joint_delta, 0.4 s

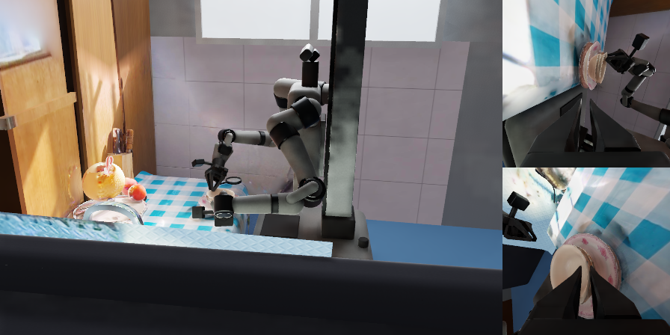R joints 1 34 -20 -123 42 71 -23, 412 -13 78, 6 74 -67, 59 -57 -57, 14. L joints 30 44 30 -117 93 89 -18, 321 206 87, 19 -89 -41, 9 -40 91, 13. Torso joints 154. Base. Camera -9 1772 842, 13 -93 -34, -99 -14 0

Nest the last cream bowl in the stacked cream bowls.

R497502507492505506502502 L500500500500500500500501 B500500500
